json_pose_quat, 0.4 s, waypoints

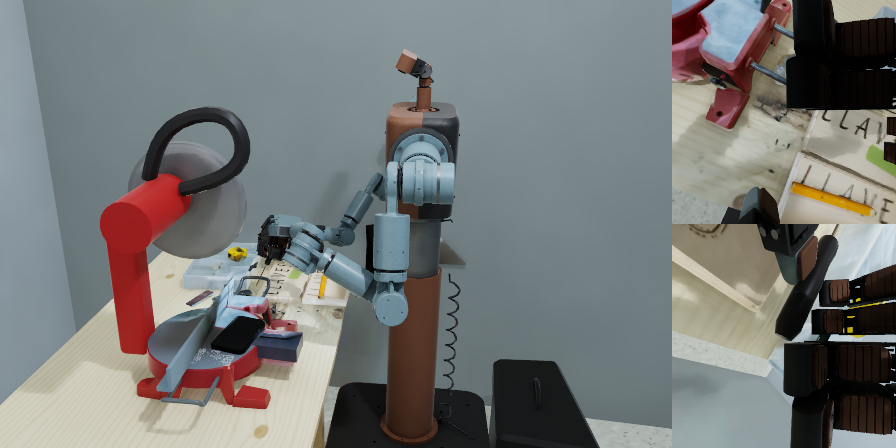R 488 -93 40, 42 -8 -90, -91 -8 -41, 15, tips -73 -79 103, -73 -108 109, -46 -108 101, -14 -82 62, 6 -92 53. L 330 180 137, -7 25 -97, 75 -63 -21, 122, tips -79 55 119, -107 191 103, -83 204 99, -12 82 61, 8 91 53. Camera -7 1768 850, 13 -93 -34, -99 -14 0
{"right": {"position": [0.488, -0.093, 0.040], "rotation": [0.116, -0.710, 0.669, -0.187], "gripper": 0.015, "thumb": [-0.073, -0.079, 0.103], "index": [-0.073, -0.108, 0.109], "middle": [-0.046, -0.108, 0.101], "ring": [-0.014, -0.082, 0.062], "little": [0.006, -0.092, 0.053]}, "left": {"position": [0.330, 0.180, 0.137], "rotation": [0.129, -0.902, -0.411, -0.021], "gripper": 0.122, "thumb": [-0.079, 0.055, 0.119], "index": [-0.107, 0.191, 0.103], "middle": [-0.083, 0.204, 0.099], "ring": [-0.012, 0.082, 0.061], "little": [0.008, 0.091, 0.053]}}

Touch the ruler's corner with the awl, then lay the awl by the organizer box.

{"right": {"position": [0.488, -0.093, 0.036], "rotation": [0.116, -0.710, 0.669, -0.186], "gripper": 0.000, "middle": [-0.047, -0.109, 0.102], "ring": [-0.014, -0.081, 0.062]}, "left": {"rotation": [0.133, -0.902, -0.411, -0.023], "gripper": 0.123, "thumb": [-0.079, 0.055, 0.118], "index": [-0.107, 0.190, 0.104], "middle": [-0.082, 0.203, 0.099]}}
